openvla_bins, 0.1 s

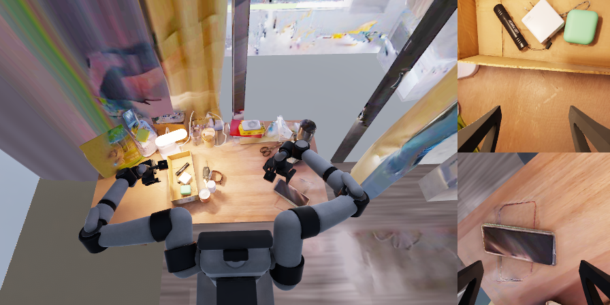R 229 118 1264, 6 75 66, -81 -35 47, 89. L -344 108 1330, 32 24 92, 26 91 -33, 62. Camera 1344, -2 -51 -86

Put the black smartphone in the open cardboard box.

128 127 129 126 133 131 253 125 129 126 129 130 129 179
